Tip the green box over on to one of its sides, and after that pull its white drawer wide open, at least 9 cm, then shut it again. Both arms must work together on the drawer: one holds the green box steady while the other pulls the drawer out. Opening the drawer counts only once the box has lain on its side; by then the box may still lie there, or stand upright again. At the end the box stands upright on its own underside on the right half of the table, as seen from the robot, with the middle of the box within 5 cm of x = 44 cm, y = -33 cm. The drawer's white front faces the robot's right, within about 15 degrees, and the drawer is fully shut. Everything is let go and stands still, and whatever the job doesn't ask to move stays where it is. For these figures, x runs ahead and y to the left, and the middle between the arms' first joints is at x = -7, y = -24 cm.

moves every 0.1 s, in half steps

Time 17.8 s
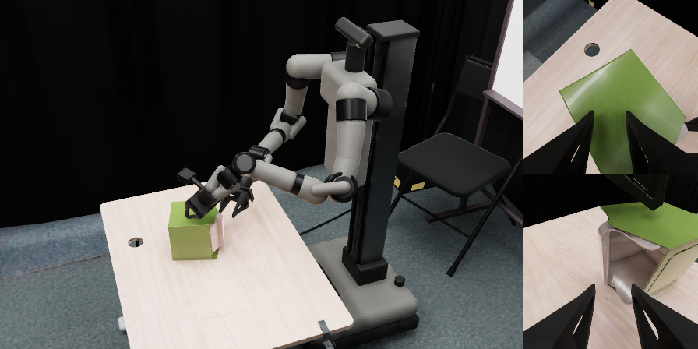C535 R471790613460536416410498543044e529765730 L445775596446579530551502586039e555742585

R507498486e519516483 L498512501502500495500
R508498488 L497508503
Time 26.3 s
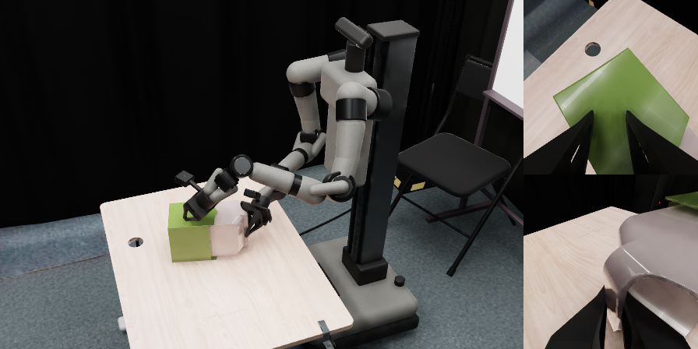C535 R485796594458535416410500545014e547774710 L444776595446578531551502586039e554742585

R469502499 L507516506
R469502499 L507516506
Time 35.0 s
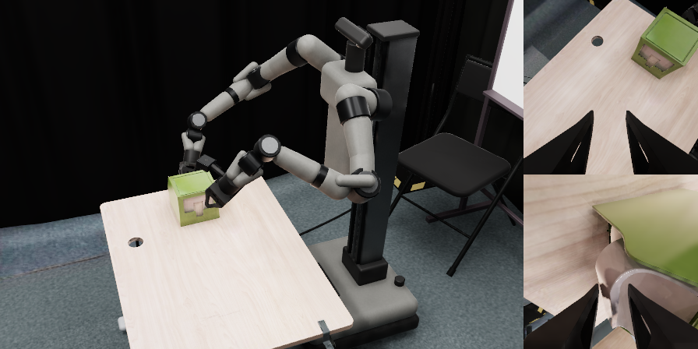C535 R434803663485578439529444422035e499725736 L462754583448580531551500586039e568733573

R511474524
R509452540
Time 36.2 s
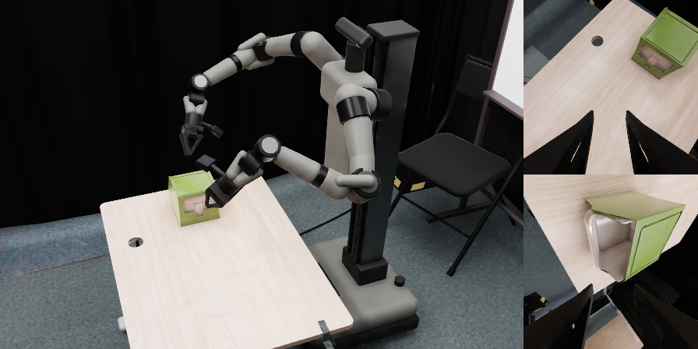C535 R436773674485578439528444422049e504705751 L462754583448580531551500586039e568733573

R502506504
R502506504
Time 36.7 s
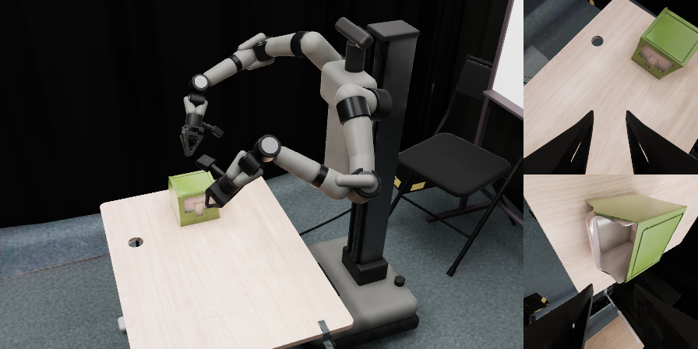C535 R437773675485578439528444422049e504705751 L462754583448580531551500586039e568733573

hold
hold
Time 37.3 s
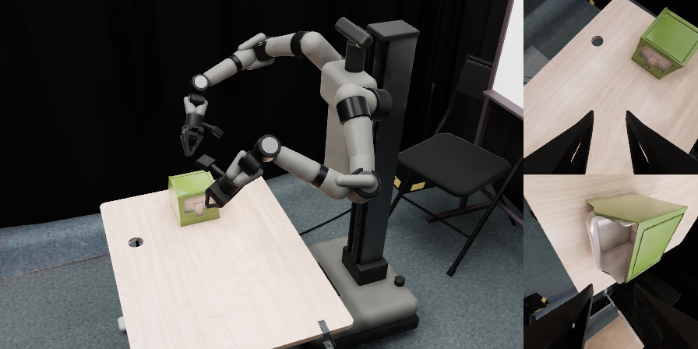C535 R437773675485578439528444422049e504705751 L462754583448580531551500586039e568733573

hold
hold
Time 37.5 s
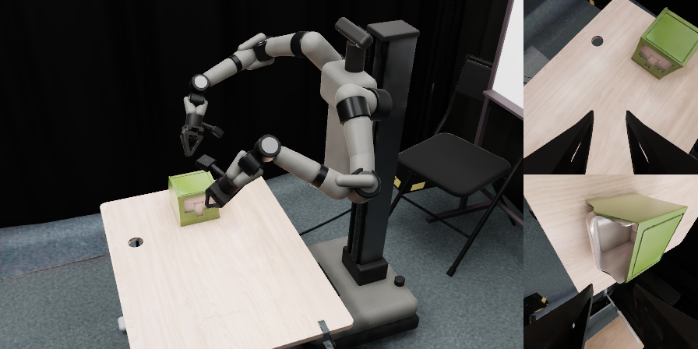C535 R437773675485578439528444422049e504705751 L462754583448580531551500586039e568733573

hold
hold
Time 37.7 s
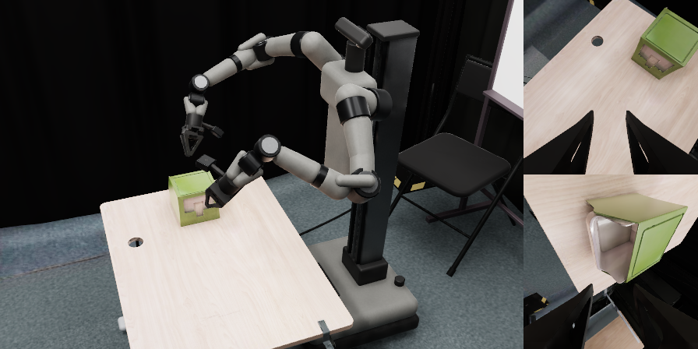C535 R437773675485578439528444422049e504705751 L462754583448580531551500586039e568733573

done
